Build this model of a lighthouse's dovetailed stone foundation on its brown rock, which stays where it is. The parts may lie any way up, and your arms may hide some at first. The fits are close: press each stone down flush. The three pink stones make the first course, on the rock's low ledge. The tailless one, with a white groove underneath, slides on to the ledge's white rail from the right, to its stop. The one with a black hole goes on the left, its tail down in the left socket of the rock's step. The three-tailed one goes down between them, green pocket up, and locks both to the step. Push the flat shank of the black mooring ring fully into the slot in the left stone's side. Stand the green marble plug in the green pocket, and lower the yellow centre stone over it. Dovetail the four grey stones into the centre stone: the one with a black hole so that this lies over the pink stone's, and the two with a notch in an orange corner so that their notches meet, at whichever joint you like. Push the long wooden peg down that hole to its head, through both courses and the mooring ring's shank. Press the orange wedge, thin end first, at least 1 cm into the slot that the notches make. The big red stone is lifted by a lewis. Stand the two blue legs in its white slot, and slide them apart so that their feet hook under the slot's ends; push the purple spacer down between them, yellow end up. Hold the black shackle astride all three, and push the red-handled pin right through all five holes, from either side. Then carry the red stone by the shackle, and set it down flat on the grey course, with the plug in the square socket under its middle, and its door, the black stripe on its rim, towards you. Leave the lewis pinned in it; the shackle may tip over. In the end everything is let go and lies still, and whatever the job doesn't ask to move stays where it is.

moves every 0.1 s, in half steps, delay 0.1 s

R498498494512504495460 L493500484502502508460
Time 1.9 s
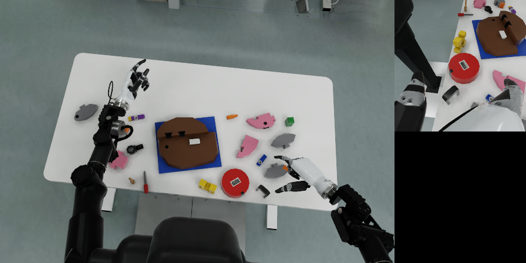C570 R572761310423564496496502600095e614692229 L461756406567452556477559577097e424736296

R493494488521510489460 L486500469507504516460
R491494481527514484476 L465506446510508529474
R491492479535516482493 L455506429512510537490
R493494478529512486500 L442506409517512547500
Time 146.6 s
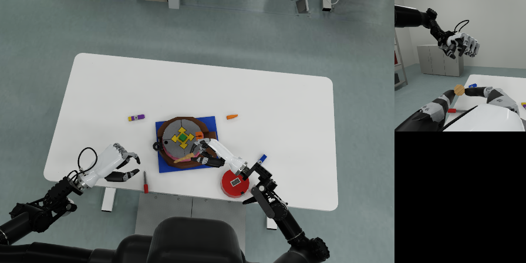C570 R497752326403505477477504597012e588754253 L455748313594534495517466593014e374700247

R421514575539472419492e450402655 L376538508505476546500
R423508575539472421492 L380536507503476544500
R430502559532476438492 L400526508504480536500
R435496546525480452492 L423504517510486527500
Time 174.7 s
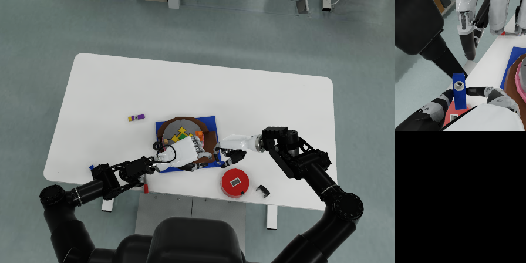C570 R524763319449559437447536577014e598703275 L514754320589538476544433559016e401742281

hold
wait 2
L510506497
L522514495
L526514492500500498500
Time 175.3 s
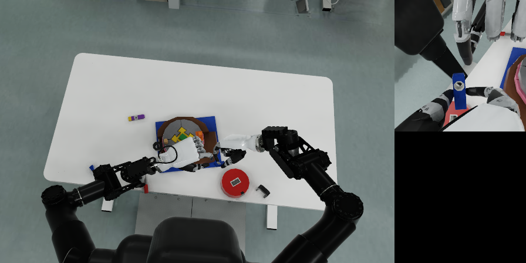C570 R523762319449559437447536577014e598703275 L515755320590538476544433559016e403743281

L526512492e521528491
L520510493e519528489
L516506493
L510504497
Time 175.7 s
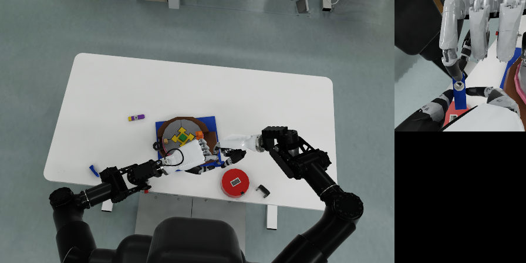C570 R523762319449559437447536577014e598703275 L520757318590537476544432559016e406747280

hold
hold
hold
hold
L500500500500500500483
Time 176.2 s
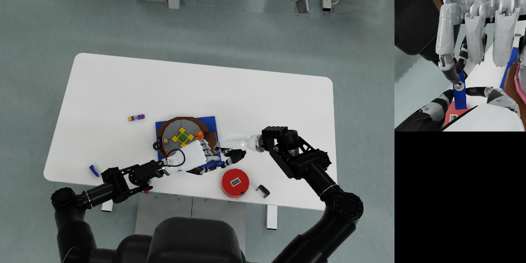C570 R523762319449559437447536577014e598703275 L521757318590537476544432559016e407748280

L500500500500500500482
L500500500502500500494
L500500500502500500494
L498500500500500500494
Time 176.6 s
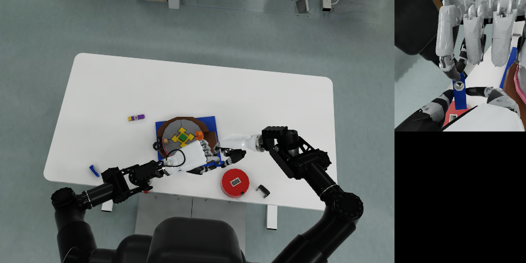C570 R523762319449559438447535577014e598703275 L521758318590537476544432559009e407748280

L498500500
L500500500
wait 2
R500500498500500500516
R500500498500500500516
R500500498500500502510
hold
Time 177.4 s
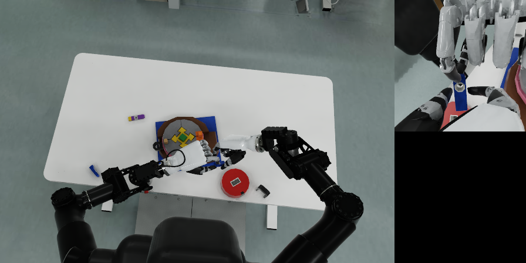C570 R523762319449559437446536577021e598703275 L521758318590537476544432559009e407748280

hold
hold
R511488513
R520478525
R545478511514514499500
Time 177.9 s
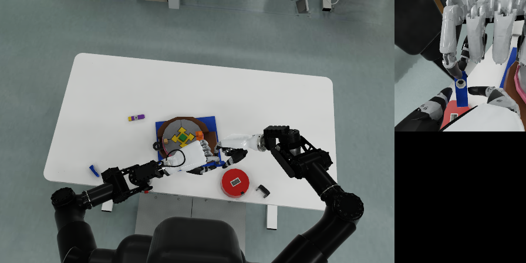C570 R525761320449559437447535577021e599702273 L521758318590537476544432559009e407748280

R568484492528526500500
R604492467542540499500 L510508497497502512494e504500504
R621500452552550499500 L522518493494506524494e511490515
R627502444550552501500 L541526481491512541494
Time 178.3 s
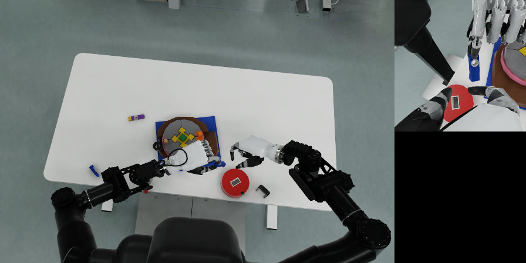C570 R539758318439571466464513592021e609698255 L522760318587543475549437560009e409747282

R625506440548552501500 L555536477487516555494
R603508449538544500500 L566538472486522563494
R583506457530536498500 L574544471484524569494
R558504470522526499500 L567536476488520559494
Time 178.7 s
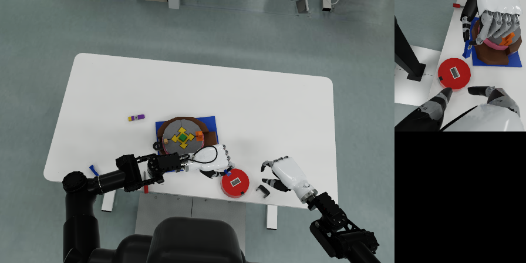C570 R559759310434575509492482598021e613691227 L530769314563567461573466560009e417740292

R541504477516518501500 L559528478493516545494
R527504484512512501500 L537528484496510526494
R521504489508508500500 L523526487497508514494e545476507
R512502493 L508528494499504508495e520484505
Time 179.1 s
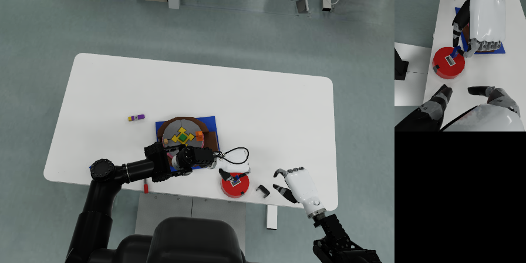C570 R569760305437572529508468594021e612688222 L541777311532580450585499552008e439730300

R502492504 L504520498
R498492506 L500512496
R498494504 L500506498
R500496502
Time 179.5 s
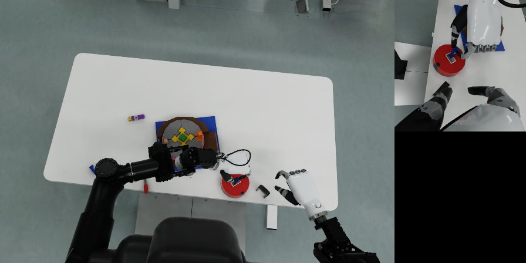C570 R570760305438572531509467594021e612688222 L542780310530581450586501552008e441729300

hold
L502502496
L500502496
hold
hold
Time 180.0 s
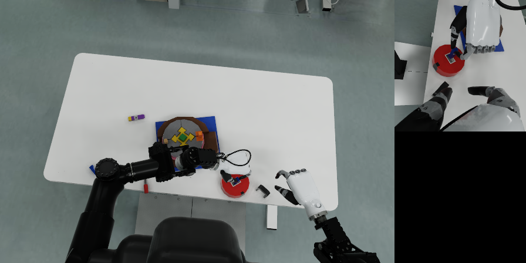C570 R570759305438572531508466594021e612688222 L542780310530581450586501551008e441729300

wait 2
L500510500
L500522500
L500524498
L500518496
